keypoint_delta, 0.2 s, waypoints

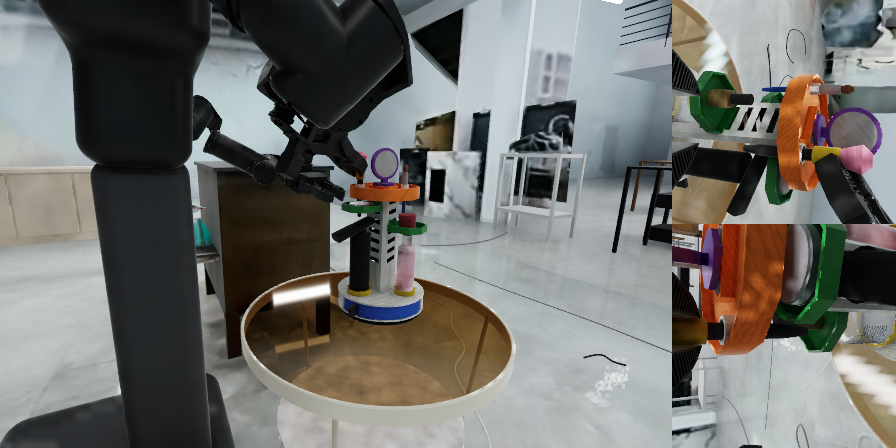R 52 42 818, 62 57 54, -66 0 75, 19. L 2 126 963, 60 26 -76, -79 0 -62, 34. Camera 377, 0 21 98, 100 -1 0

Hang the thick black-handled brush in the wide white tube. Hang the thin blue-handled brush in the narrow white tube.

R500507499491501511510501489 L500500500496500497504500502
